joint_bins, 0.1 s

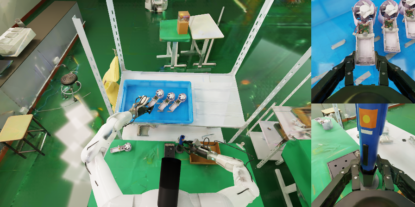R joints 60 -42 -49 40 -25 -62 -27, 495 -171 114, 56 74 -37, 80 -60 0, 34. L joints -112 58 62 -70 107 52 -83, 712 71 338, 71 -46 -53, -59 -80 -8, 40. Camera -78 49 1335, 63 -1 -78, -1 -100 1

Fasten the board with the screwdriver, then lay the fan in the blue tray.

128 128 128 128 128 128 128 0 129 128 128 129 129 127 129 0
